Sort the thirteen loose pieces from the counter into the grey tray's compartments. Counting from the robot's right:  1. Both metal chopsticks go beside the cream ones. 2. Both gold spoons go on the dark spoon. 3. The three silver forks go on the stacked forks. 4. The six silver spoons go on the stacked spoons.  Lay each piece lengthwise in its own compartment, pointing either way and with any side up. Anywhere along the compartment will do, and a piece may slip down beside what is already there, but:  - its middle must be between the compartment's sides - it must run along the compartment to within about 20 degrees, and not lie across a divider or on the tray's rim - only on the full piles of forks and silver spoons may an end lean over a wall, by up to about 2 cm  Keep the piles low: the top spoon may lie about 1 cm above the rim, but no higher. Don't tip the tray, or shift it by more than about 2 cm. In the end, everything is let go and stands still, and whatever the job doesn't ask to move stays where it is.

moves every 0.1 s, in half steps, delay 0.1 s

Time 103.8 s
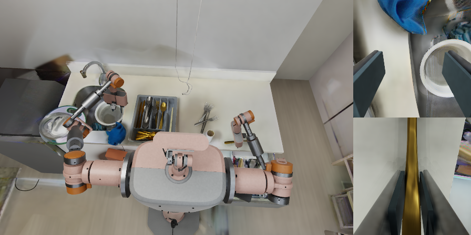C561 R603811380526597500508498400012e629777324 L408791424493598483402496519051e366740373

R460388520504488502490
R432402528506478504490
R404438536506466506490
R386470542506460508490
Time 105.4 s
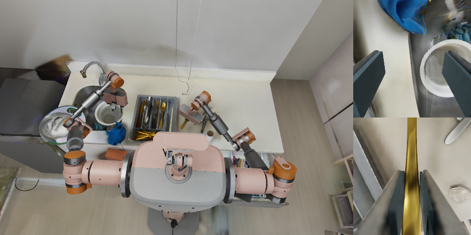C561 R518792410492596526587520454012e585762355 L408791424493598483402496519051e366740373

R380516538504462506490
R382514538504462506490
R390518536504466506490
R400522532504468506490
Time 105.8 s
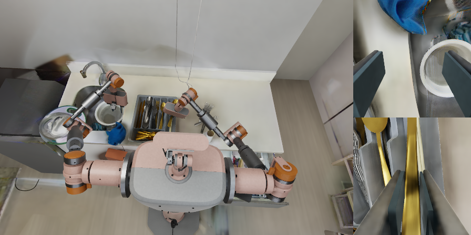C561 R493795418480595525595525482012e574755358 L408791424493598483402496519051e366740373

R436538516502482504490
R468548506
R490532502
R500512500
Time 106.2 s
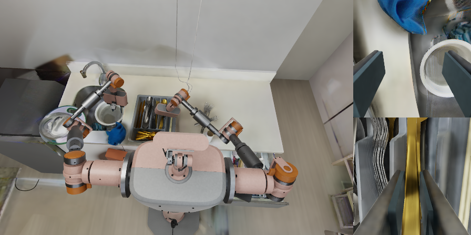C561 R481803420474594524596528493012e568750361 L408791424493598483402496519051e366740373

hold
hold
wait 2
R496514504
R492528506500496500490
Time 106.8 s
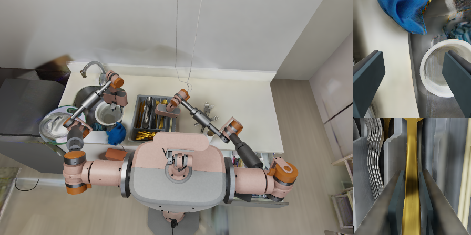C561 R480804421474594524596528493012e569749361 L408791424493598483402496519051e366740373

R496530504
R496526502
R498516502500500500514
R502506502500498498505
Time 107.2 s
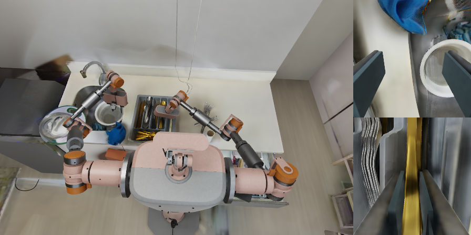C561 R479809421474594523596528495015e570747363 L408791424493598483402496519051e366740373

hold
hold
hold
hold
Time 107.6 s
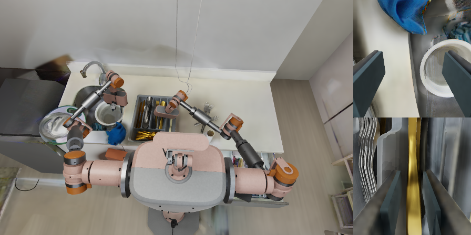C561 R479809421474594523596527496018e570746364 L408791424493598483402496519051e366740373

R506472498
R512446500
R556454504502510494508e528518496
R598474508504520488508e542536488
R614490508504522488500
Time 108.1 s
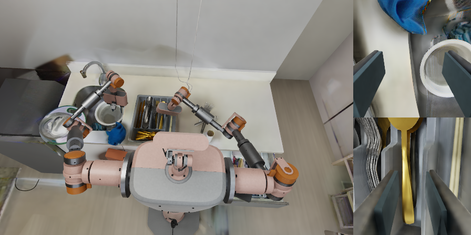C561 R487801422478594526597524492023e574746365 L408791424493598483402496519051e366740373

R622500508504520486500
R622500508504522484500e552530488
R622500508504522484500e544532482
R622500508504522484500
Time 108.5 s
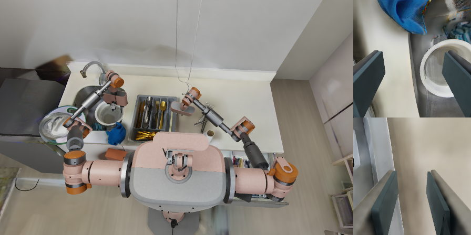C561 R512801424494595531596514476025e586752364 L408791424493598483402496519051e366740373

R622500508504522484500
R620502508504524484500
R620502510504524484500e542522482
R594528508502516488500e528532472
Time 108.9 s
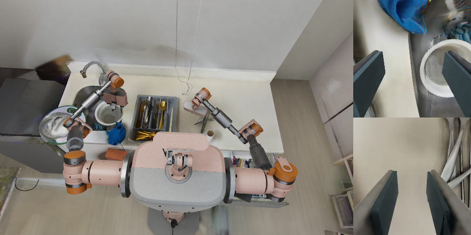C561 R537801426510594533591504460025e597756362 L408791424493598483402496519051e366740373

R564556502500512494500
R532564498500506496500
R510560498
R504534498
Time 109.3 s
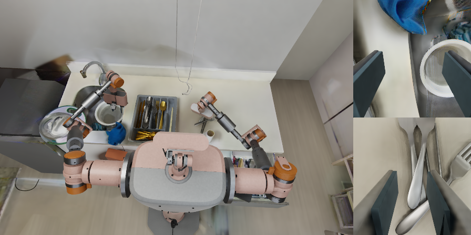C561 R549810427517593533589500454025e601761357 L408791424493598483402496519051e366740373

R500510498
hold
hold
hold
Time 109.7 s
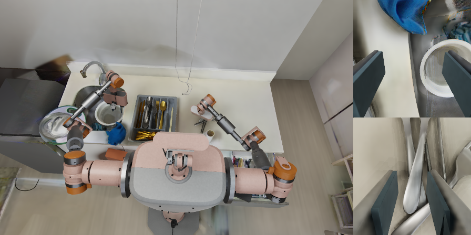C561 R549814426517593532588500453025e601763355 L408791424493598483402496519051e366740373

hold
R502510502
R504522502500498500500
R502522500
R500516500
R500516500
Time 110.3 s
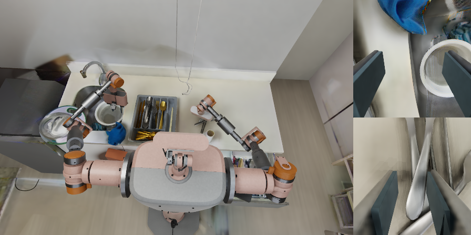C561 R549817427517593533589501454025e601763355 L408791424493598483402496519051e366740373

R500514500
R502510500500500500475
R500506498500500500475
R504506498500502500486e496508492
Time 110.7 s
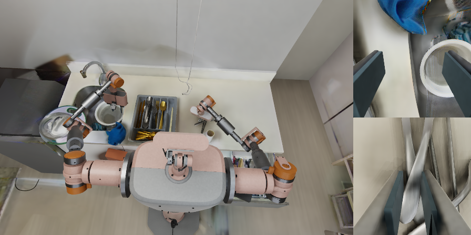C561 R549818428517592534589500455015e601764354 L408791424493598483402496519051e366740373

R502502498498500500486
R500504496498500500486
R500504496
R500504498
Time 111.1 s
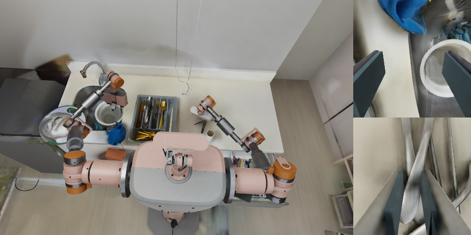C561 R549818428517592534589501455014e601765354 L408791424493598483402496519051e366740373

R500504498
R500504496
R500504496
R502504498
hold
R500504496
R500504496
R500504498
R500494498
R502484498
R500474498
R500468500
R500480500
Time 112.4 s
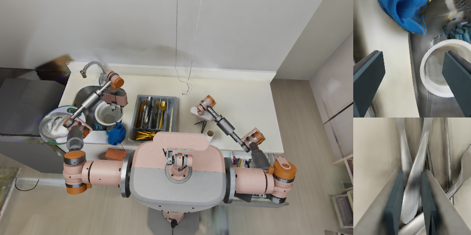C561 R549816426517593532589499454014e601764354 L408791424493598483402496519051e366740373

R500492502
hold
hold
R500472500
R500446500
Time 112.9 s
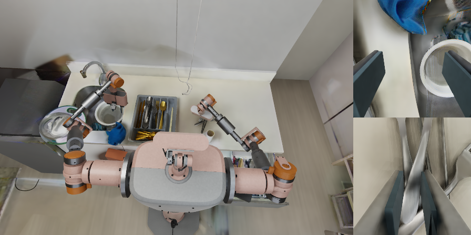C561 R549813426517593532589499454014e601763355 L408791424493598483402496519051e366740373

R472430502502494506490
R444426502502490508490
R410452502504484514490e450494504
R388480504504478518490e442506492
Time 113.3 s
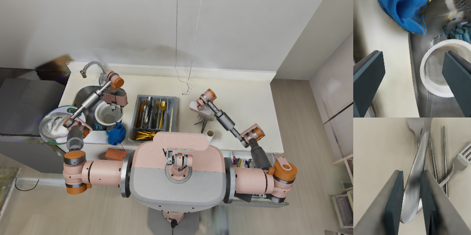C561 R542800427512593534591504458014e597760359 L408791424493598483402496519051e366740373

R380492502504478520490
R378496498504476518490
R380494500504476518490
R380494500502476518490
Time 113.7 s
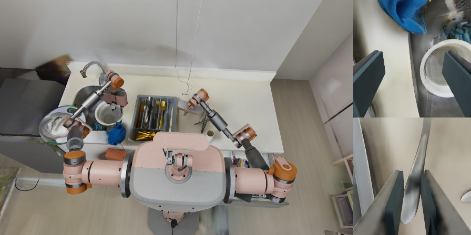C561 R517797428493592538595518475014e587759358 L408791424493598483402496519051e366740373

R380494500502478518490
R380494500504478518500
R380492500504476518500
R382494498504478518500
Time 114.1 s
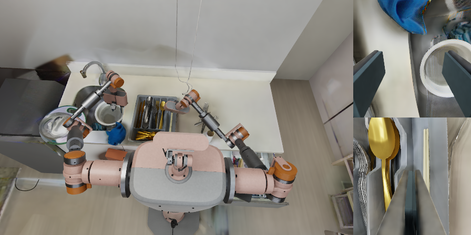C561 R492797427474589537595531492000e577758357 L408791424493598483402496519051e366740373

R500500500500500500500
R500500500500500500500
R478498504502494504500
R482498498
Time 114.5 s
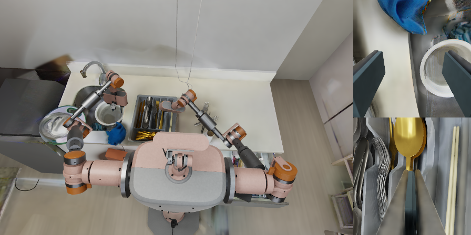C561 R484796428468587537594535498000e573757357 L408791424493598483402496519051e366740373

hold
hold
hold
R522502502498500504500
R546504504496502508500
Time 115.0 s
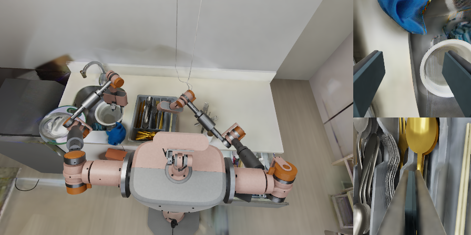C561 R483795428466587536593537499000e574757356 L408791424493598483402496519051e366740373

R578510508492504516500
R596512508488502520500
R608512510488504520500
R612512512488504522500
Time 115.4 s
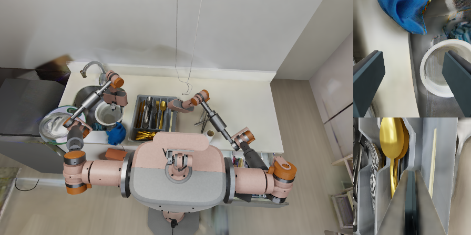C561 R499797429457585531589546496000e588763354 L408791424493598483402496519051e366740373

R602518512488504522500
R596526512486506522500
R548544512492504514500
R500558510
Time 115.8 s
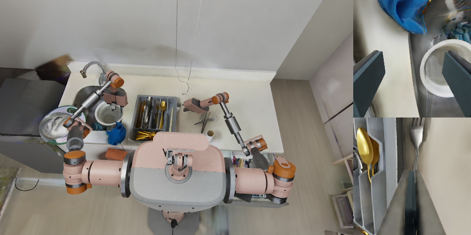C561 R518801432445580526581558490000e602768349 L408791424493598483402496519051e366740373

R478554504
R474546504
R484526502
R494508498
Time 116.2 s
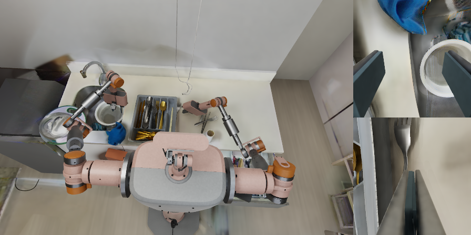C561 R515811434444579526580560489000e600770347 L408791424493598483402496519051e366740373

hold
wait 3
R480510506492490512500
R460518512484482526500
R456522512482486526500
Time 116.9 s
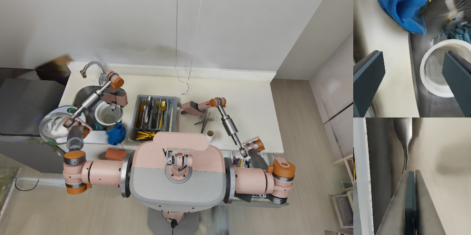C561 R512814433439577519577563492000e598769348 L408791424493598483402496519051e366740373

R460518512486488522500
R464512508492494514500
R472510506
R478506504
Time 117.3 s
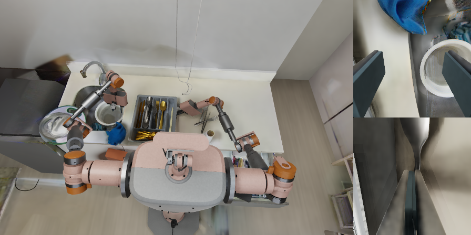C561 R505818435429569509569572492000e591764353 L408791424493598483402496519051e366740373

R484506504
R490510502
R492510500
R496506500
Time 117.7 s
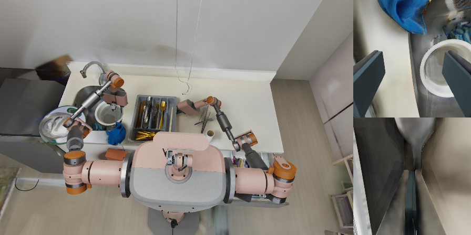C561 R501818436428569509568573492000e588763354 L408791424493598483402496519051e366740373

hold
hold
hold
hold
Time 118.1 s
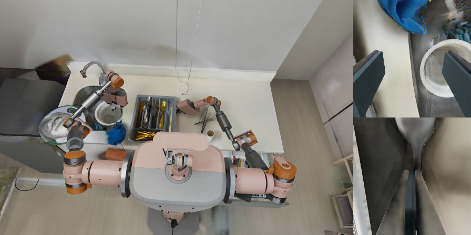C561 R501818437428569509568573493000e587763354 L408791424493598483402496519051e366740373

hold
R508492500
R516486498
R526476496
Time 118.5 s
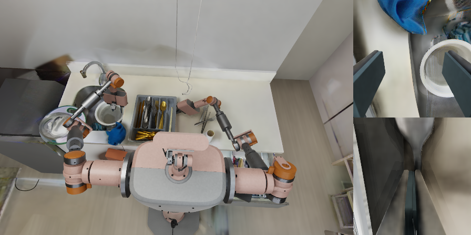C561 R501818437428569509568572492000e588763354 L408791424493598483402496519051e366740373

R534468496
R536468496
R536468498
R514478496500498500540
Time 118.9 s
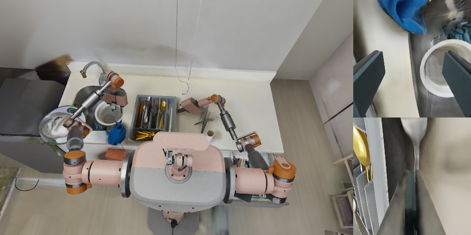C561 R508811436428569509568572492000e593764353 L408791424493598483402496519051e366740373

R490486496500498500540
R482488496500500500540
R480488494500500498539
R480488494500500498526
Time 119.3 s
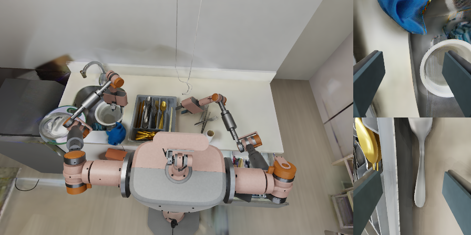C561 R507809435428569509568572491063e594765353 L408791424493598483402496519051e366740373

R480488496502498500505
R482488496e502496506
R482490494e504494506
R490494496
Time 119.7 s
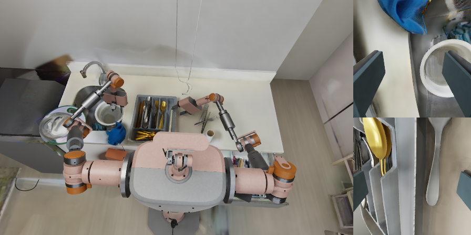C561 R503807433428569508568572492078e593764354 L408791424493598483402496519051e366740373

hold
hold
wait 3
R484504510
R468508518
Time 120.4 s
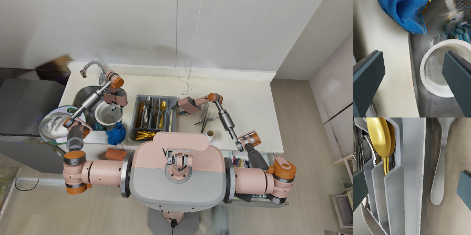C561 R501806433428569508569572492078e592763354 L408791424493598483402496519051e366740373

R464506514
R468506510
R472508506
R474508504
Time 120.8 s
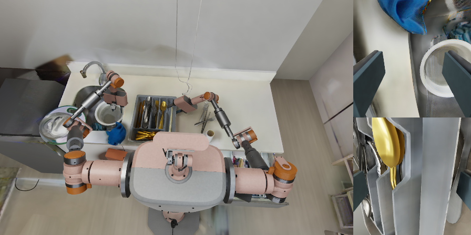C561 R495807436428569508568572492078e587760357 L408791424493598483402496519051e366740373

R482510502
R488512500
R494514498
R496514500
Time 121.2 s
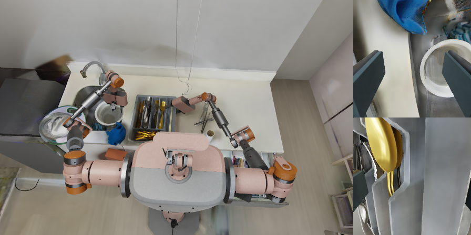C561 R492810437428569508569572492078e584759357 L408791424493598483402496519051e366740373

R496514500
R496516500
R508510498
R520502498
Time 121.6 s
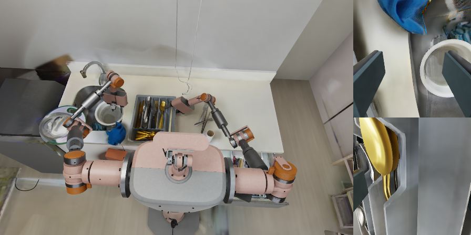C561 R491812437428569509569572492078e583759357 L408791424493598483402496519051e366740373

R526500498
R528502498
R528502498
R528500498e530506500
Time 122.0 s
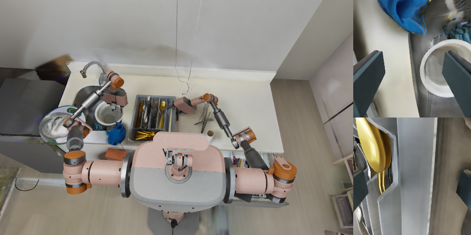C561 R496812437428569509569572493078e587760357 L408791424493598483402496519051e366740373

R528500498e532506500
R530504498
R516502498
R506500500
